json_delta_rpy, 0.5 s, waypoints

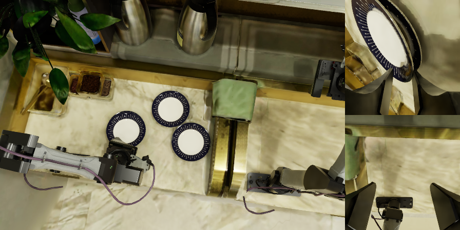R 276 -448 299, 46 1 -89, -1 -100 -1, 87. L 86 199 46, 60 -7 -80, -79 13 -60, 30. Camera -42 -21 1087, 24 3 -97, 11 -99 0

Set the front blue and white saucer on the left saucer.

{"right": {"position": {"x": -0.1, "y": 0.0, "z": 0.0}}, "left": {"position": {"x": -47.3, "y": 2.0, "z": 11.4}, "rotation": {"roll": -0.1, "pitch": 3.7, "yaw": -1.5}, "grip": 0.35}}
